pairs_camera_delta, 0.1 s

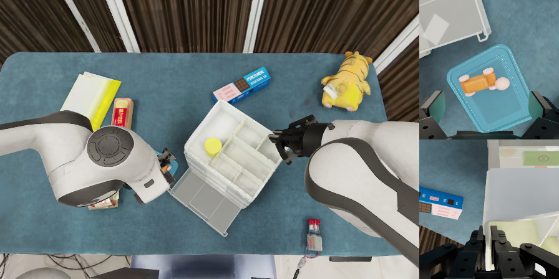R 161 -7 645, -50 -9 86, -60 75 -27, 5. L -155 91 752, 1 25 97, -82 56 -13, 80. Camera 845, -1 -35 -94

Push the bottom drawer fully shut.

R: position x=+0 y=+0 z=+0 rotation rx=+0.0 ry=+0.0 rz=+0.1 grip=-5 | L: position x=+13 y=+26 z=-35 rotation rx=-2.5 ry=+4.7 rz=+13.3 grip=+1
